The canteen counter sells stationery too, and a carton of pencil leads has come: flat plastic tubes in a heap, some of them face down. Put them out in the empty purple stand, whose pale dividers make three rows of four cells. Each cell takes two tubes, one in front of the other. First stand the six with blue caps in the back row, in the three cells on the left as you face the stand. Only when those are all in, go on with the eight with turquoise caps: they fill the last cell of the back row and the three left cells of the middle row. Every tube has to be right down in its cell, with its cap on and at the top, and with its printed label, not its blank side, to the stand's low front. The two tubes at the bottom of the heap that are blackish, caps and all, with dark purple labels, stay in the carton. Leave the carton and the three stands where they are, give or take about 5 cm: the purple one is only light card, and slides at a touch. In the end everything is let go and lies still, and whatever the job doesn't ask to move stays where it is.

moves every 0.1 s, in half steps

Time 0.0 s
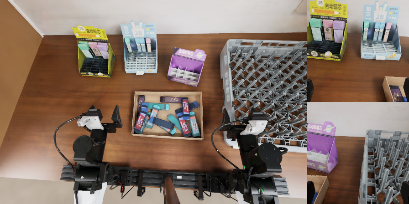C568 R564644296501514599600498500093 L441647304503513599600493498094

L512506499491494495460
L526510498481486488460
L530512495472476482471
L514498495472460478489
L504488496476448476495
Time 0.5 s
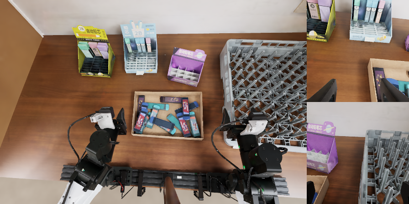C568 R564644296501514599600498500093 L452654302505534594599488499044

L504486498476444474500
L508484501479444472500
L516480505483446467500
L526482504485448463500
L537484505484450461500
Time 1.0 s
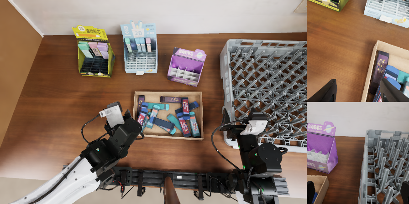C568 R564644296501514599600498500093 L457657300484558580595486529044

L543486504484452459500
L549488506484456459500
L555496503482458459500
L560500501478462460500
L562506498474462462500
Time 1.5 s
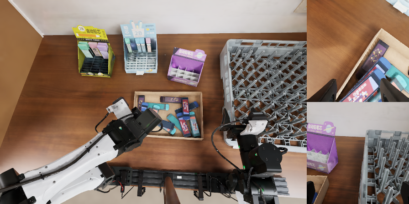C568 R564644296501514599600498500093 L464659299476575562581481555044

L564508496472464462500
L566510496473464464500
L564512492471466465500
L564512492469466467500
L564512492467466467500
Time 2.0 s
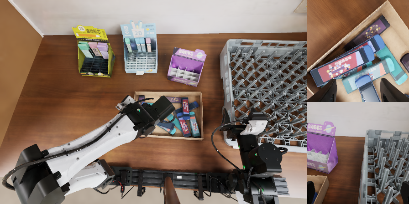C568 R564644296501514599600498500093 L476662297480589540565481573044

L562514492465466469500
L560514493463464469500
L557514491465468473500
L552512493470470475500
L543510492474474478500
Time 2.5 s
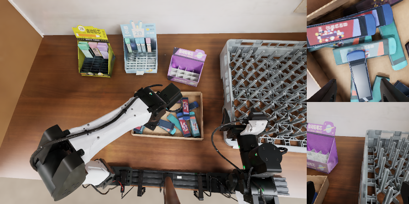C568 R564644296501514599600498500093 L486665296489598517548490587044

L530504495482482484500
L526502498485484487500
L524500500485486489500
L526502502485486489500
L524504500485486489500
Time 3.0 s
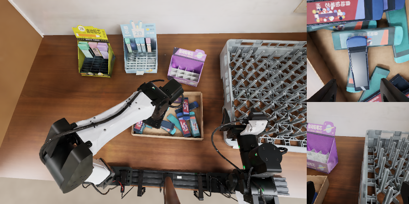C568 R564644296501514599600498500093 L490667295495600506541496591044

L524504500485486489500
L522502500487486491500
L516500501491490495500
L510498503494492497500
L506498503496494498500
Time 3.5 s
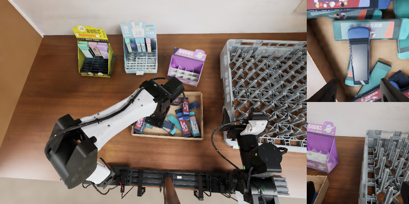C568 R564644296501514599600498500093 L492667294499600501536500593044

L507498505
L505498506
L505498506
L503498506
hold
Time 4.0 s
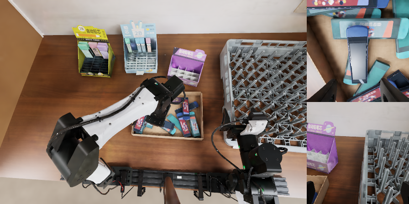C568 R564644296501514599600498500093 L493667294499600500535500594044

hold
hold
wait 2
L500502500500516500500
L500502500500534500500
L502504498500548502500
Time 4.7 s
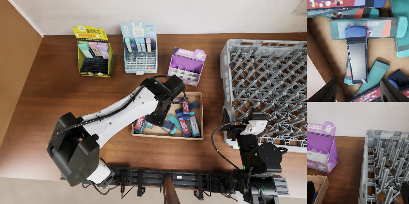C568 R564644296501514599600498500093 L493667295499600500541501591044

L502504498500558502500
L502506498500560502500
L504504498498562502500
L502504498498564502500
L502504498500564502500
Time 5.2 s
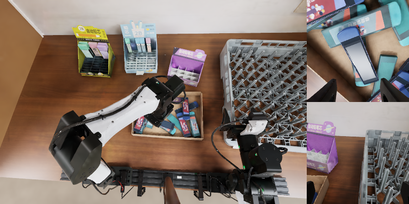C568 R564644296501514599600498500093 L493668295498600499568502574044

L502504498500564502500
L502504498500564502500
L502504498500564502500
L502504498500564502500
L502506498500564502500
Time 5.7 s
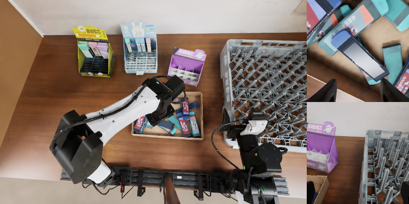C568 R564644296501514599600498500093 L493668295498600498588503547044

L502506498500564504500
L502506498500564504500
L502504498502566504500
L502504500502566502500
L502504500502566504500
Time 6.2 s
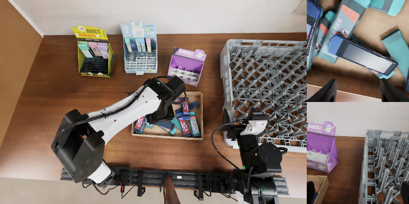C568 R564644296501514599600498500093 L493669295497600498599504514044

L500506500502566504500
L502506500502566504500
L502506500502566504500
L500506498502566504500
L500506498502566504500
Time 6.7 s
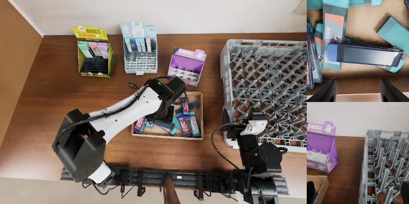C568 R564644296501514599600498500093 L493670295496600498598504479044

L500508498502566504500
L502508498502566504500
L500510498502566504500
L500510498502566504500
L500512496502566504500
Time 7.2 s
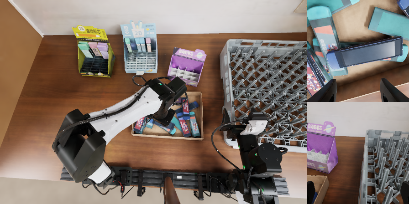C568 R564644296501514599600498500093 L493670295495600499585504447044

L500514496503566506500
L497514494501564506500
L495516492501564506500
L495516492501564506500
L495516492501566506500
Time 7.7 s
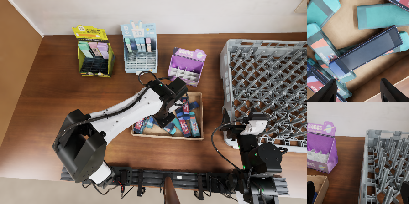C568 R564644296501514599600498500093 L494670295495600501562504421044

L495516492501566506500
L495516492501566506500
L495516490501566506500
L495516490501566506500
L495514490500566504500
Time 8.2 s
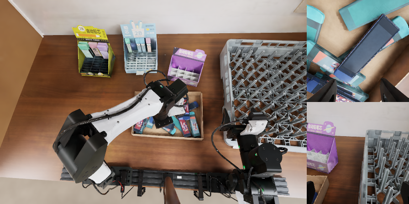C568 R564644296501514599600498500093 L494671296495600502531504405044

L495512490500566504500
L497512490500566504500
L497510492500566504500
L497510492500566504500
L497510490500566504500
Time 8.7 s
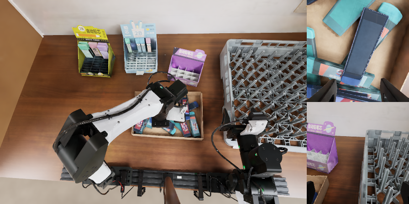C568 R564644296501514599600498500093 L494672295495600503500503400044

L497510490500566504500
L497514490500554504500
L497518490502542502500
L497524490502530502500
L497524488500520502500
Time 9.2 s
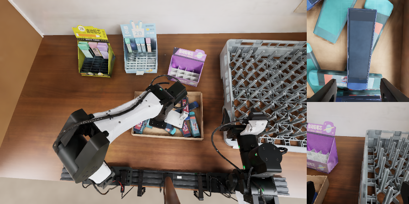C568 R564644296501514599600498500093 L494674296495600504473503404044

L497524488500514502500
L497526488500512504500
L495530486500510504500
L495528486500510504500
L493522487498508504500
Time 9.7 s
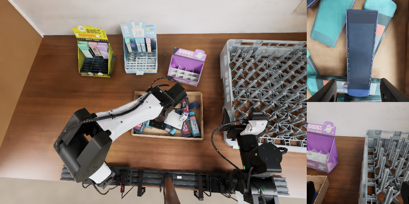C568 R564644296501514599600498500093 L494677296496600505471503404044

L495516488498508504500
L497514488500508504500
L497512488500508504500
L497512490500508504500
L495510492500506502500
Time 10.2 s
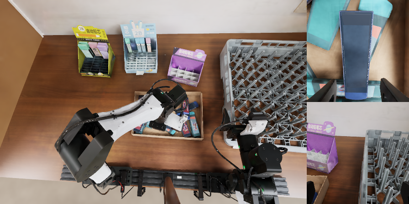C568 R564644296501514599600498500093 L494678295495600505469503405044

L496506496
L498504496
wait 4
L498502502498498500500
L494506505
L491510507496496502500
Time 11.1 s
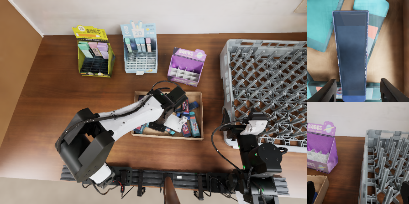C568 R564644296501514599600498500093 L494679294494600504467502406044

L492516505494496503500
L494520503492496503500
L496514502494496501500
L496514504
L498516504496498502500
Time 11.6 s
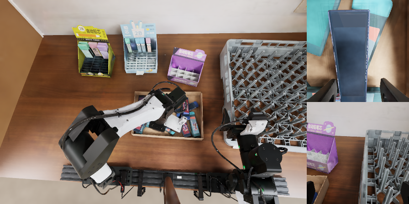C568 R564644296501514599600498500093 L493682294492600503468500405044

L496516502
L496510502
L498500504
L498498504
L499498506
L498498504
L498498504
L498498504
L501498506
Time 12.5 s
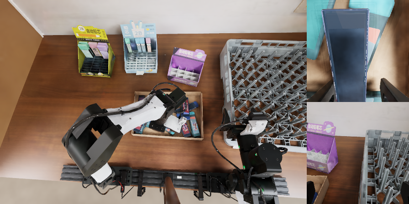C568 R564644296501514599600498500093 L493684294491600501468498405044

L501498506
L502498504
L504498504
L504498504
L504498502
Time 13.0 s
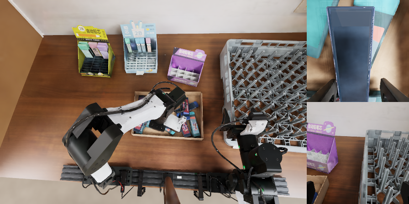C568 R564644296501514599600498500093 L493684295491600501468499405044

hold
hold
hold
hold
R488496503498494500468 L500500500500500498478
R478492504498486500468 L500500500502500498478
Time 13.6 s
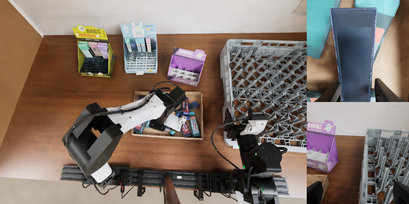C568 R564645297500516599600498500069 L493683295492600501468498405032

R472490507498482500485 L500500500502500500490
R467480507500480502500 L498500498500500500493
R463478507500478500500 L502480504502500498493
R460472506500476500500 L507460509506500495493
R458464506502474502500 L501438512506500495490
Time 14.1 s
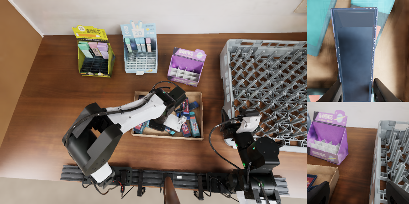C568 R560648298490523597599501510061 L492682294490600500468497405030

R457460508504472502500 L498418518507500493490
R453460508504470502500 L498424518505490489490
R453462508504470500500 L501438516505480486490
R450462507504470500500 L501460508499468488490
R452462506504470500500 L498472502495458488490
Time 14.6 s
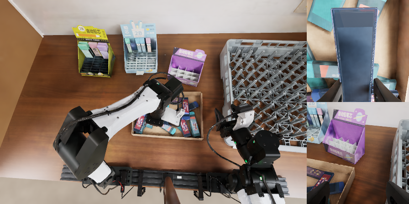C568 R553648299475527593597503525061 L490673296493600497477496403030

R453460508504470500500 L500476502495450488490
R453460508504472502500 L500478502495446490490
R453460508504470502500 L500478502495446490490
R453462508504472502500 L500478502495444490490
R453462508504470502500 L500476502493444491490
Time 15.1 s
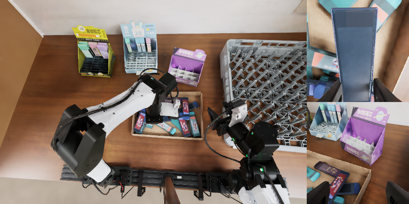C568 R545647301461530587592507539061 L489672296498599490508490401030

R452460506504470502500 L500474502493442491490
R455460508504470502500 L505472506493442491490
R453458508506470501500 L505472506493442491490
R453460508506470501500 L505472506493442491490
R452460506506470501500 L502472504493442491490
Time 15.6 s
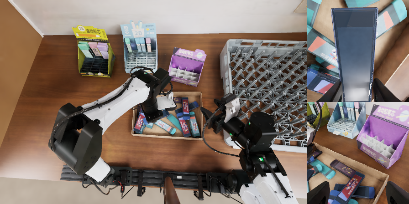C568 R538646303447534578585511552061 L487670297505598483540483410030

R453460508506470501500 L502470504491442491490
R455460508506470501500 L502468504491442491490
R455460508506470501500 L503468506491442493490
R454462506506470503500 L503468506491442493490
R452460506506470503500 L503468508491442493490
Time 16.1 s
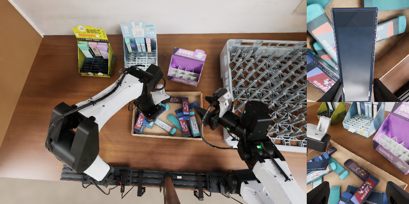C568 R531646304436537567576515564061 L486668297514597478568475431030

R452462506506470503500 L503468506489442493490
R453462508506470503500 L501470506489442493490
R455464508504470504500 L501470506487442493490
R455464508504470504500 L501470506487442493490
R454466506504470504500 L500470504485444493490
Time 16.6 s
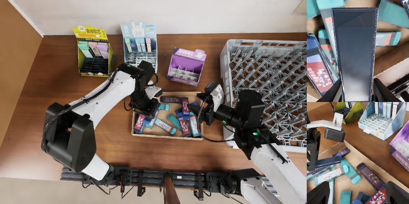C568 R524644306426538556565519574061 L484666298524594475586468461030

R454468504504470504500 L500470502486444495490
R454468504504470504500 L498472502484444495490
R454468504504470504500 L498472502484444495490
R454468504505470506500 L496474500482444496490
R454468504503470506500 L496474498482446496490
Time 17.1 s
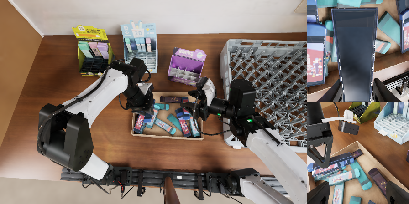C568 R517643307418539542553523582061 L483664300534591475593464495030

R454470504503470506500 L496476496480446496490
R454468504503470506500 L495478494478446496490
R454468504505470506500 L495480492476446496490
R456468504505470506500 L493482491474446496490
R456470504505470506500 L493482489474446496490
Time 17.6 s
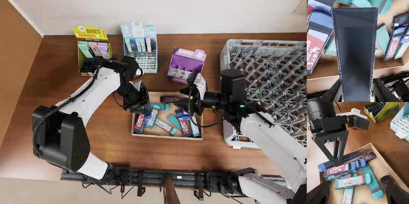C568 R510642309412539527540528587061 L481662302544587476588464529030

R456470504505470508500 L493482489471448495490
R454470504505470508500 L495482490471448495490
R454470504503468508500 L495482490469448495490
R456470504503468508500 L495482488469448495490
R456470504505470508500 L495482490469450495490
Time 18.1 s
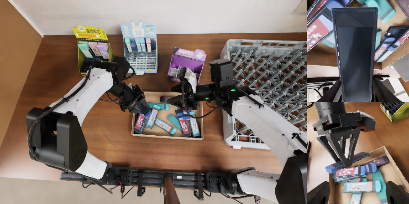C568 R503641310409539511526534590061 L479660302553581477573469560030

R456470504507470509500 L495482490469450495490
R454470504507470509500 L495482490467450495490
R456472504505470510500 L495482490467450493490
R456472504505470510500 L495482490467450493490
R456470506505470512500 L495482490465450493490
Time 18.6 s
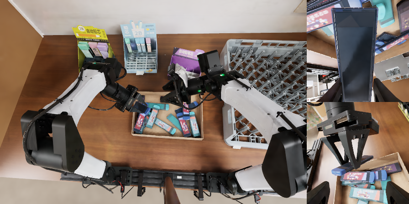C568 R496640311408539495512539591061 L477658303562576480551481584030

R456470506505470512500 L495482492465452491490
R456472506507470513500 L495482494465452491490
R456472506507470513500 L495482494465452491490
R456474506507472513500 L497482494465454491490
R458476506507472515500 L497482494465454489490
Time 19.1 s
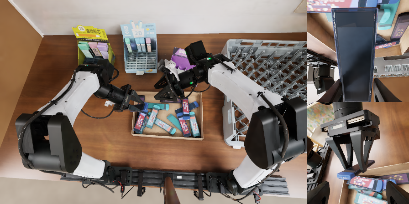C568 R490639313409537479497544590061 L476656303570569484524498597030

R460478504507474515500 L497482494463454489490
R462480503507474515500 L498482496463454487490
R464482501507476515500 L498480498463456487490
R466486501511482515500 L498482496465460487490
R470492499513488515500 L500484496469464489490
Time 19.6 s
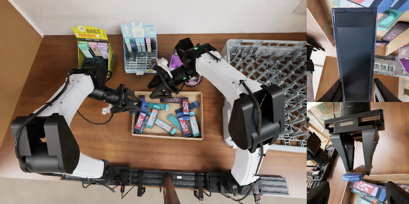C568 R485639313412535468485544588061 L474654304578562489499519598030

R473492494507492511500 L500484496471468489490
R475496492503494510500 L500484496471468489490
R479500490501496508500 L498484496469468487490
R483504488497498506500 L499486494473470488490
R489502485492498505500 L501488494481480492490
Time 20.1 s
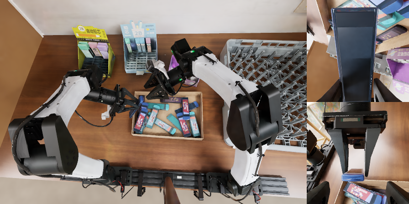C568 R482641313412534468482539590061 L473653305582557494483535592030

R493494485492498505500 L503490492487488493490
R493488489494498505500 L503492492493492495490
R493488489495496507500 L503492494496494496490
R493486489497496506500 L503494492496496496490
R493486489497496506500 L503494492
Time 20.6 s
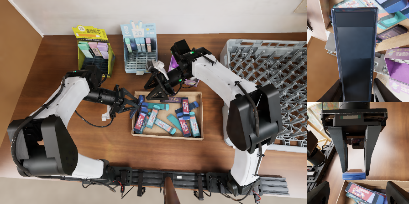C568 R481641313411533467482540590061 L473652304583555495480538590030

R493488491499498506500 L503496494
R495490494 L502496496
R500494496
R500494498
R500496498
